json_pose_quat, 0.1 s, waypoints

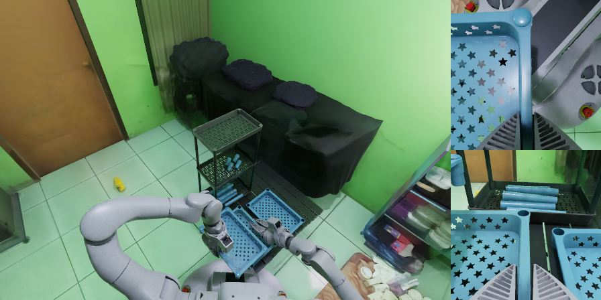R 451 -86 55, 61 58 -54, 69 -73 0, 16. L 248 82 151, -13 -12 -98, -69 73 0, 12. Camera -125 59 1187, 70 2 -72, 5 -100 2
{"right": {"position": [0.451, -0.086, 0.055], "rotation": [0.179, -0.814, -0.324, -0.447], "gripper": 0.016}, "left": {"position": [0.248, 0.082, 0.151], "rotation": [0.081, 0.368, -0.926, 0.033], "gripper": 0.012}}

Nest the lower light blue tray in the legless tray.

{"right": {"position": [0.452, -0.087, 0.074], "rotation": [0.178, -0.813, -0.323, -0.451], "gripper": 0.000}, "left": {"rotation": [0.080, 0.369, -0.925, 0.034], "gripper": 0.001}}
